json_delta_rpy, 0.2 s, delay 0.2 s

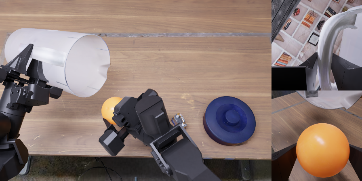R 389 52 161, 56 63 -53, 74 -67 -1, 69. L 472 228 328, 90 -29 31, 13 -52 -85, 15. Camera 152 1 794, 43 0 -90, 0 -100 0

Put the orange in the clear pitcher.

{"right": {"position": {"x": 23.4, "y": -0.4, "z": 31.7}, "rotation": {"roll": 1.3, "pitch": -1.0, "yaw": 1.0}, "grip": 0.34}, "left": {"grip": 0.00}}
